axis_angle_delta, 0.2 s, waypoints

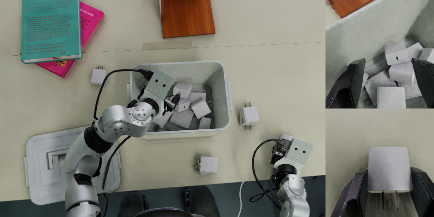R 216 -348 13, 74 -34 -58, -42 -91 1, 41. L 356 -20 124, 62 -45 -64, -58 -81 1, 55. Camera 78 7 918, 28 -1 -96, -5 -100 0

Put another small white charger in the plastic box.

right position: 0.0 0.0 0.0; rotation: 0.04 -0.87 -0.49 0.1; gripper: 2.7
left position: 0.4 2.3 2.3; rotation: -0.63 -0.56 0.54 2.5; gripper: 5.6
